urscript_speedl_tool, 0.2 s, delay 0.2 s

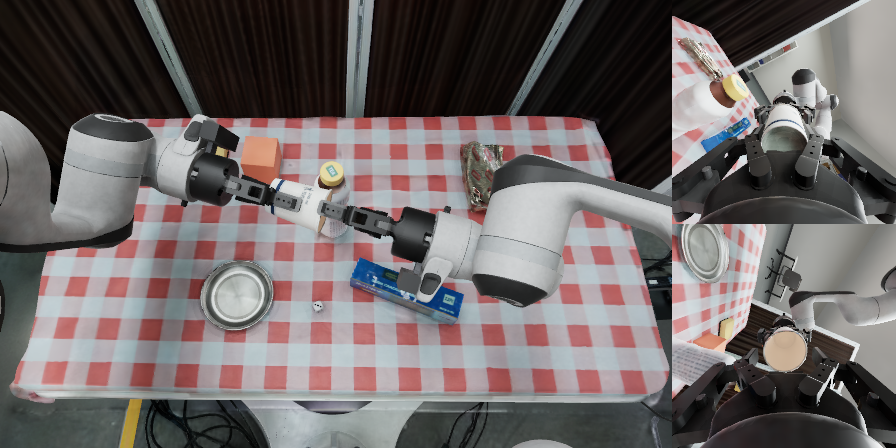R -13 601 300, -95 -2 30, -11 -91 -40, 85. L -60 604 309, 95 2 -31, -11 -91 -40, 59. Camera 858, 0 91 42, 100 0 0

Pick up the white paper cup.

speedl(in_tool([0.000, 0.001, 0.003, 0.00, 0.02, 0.00]), a=5) # right
rq_move(73) # right
speedl(in_tool([0.000, 0.000, 0.000, 0.00, 0.00, 0.00]), a=5) # left
rq_move(69) # left
